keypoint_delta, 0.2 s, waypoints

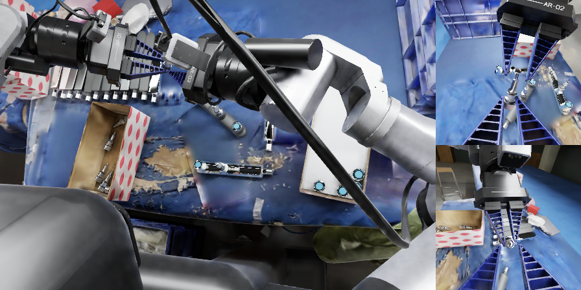R -239 488 284, -87 29 39, 36 -15 92, 30. L -271 516 301, 87 47 -11, -11 -1 -99, 20. Camera 707, -28 93 22, 96 29 0

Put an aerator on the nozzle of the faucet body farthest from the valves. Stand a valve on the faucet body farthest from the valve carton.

R497502501501498504498499496 L500500500502500520498500481
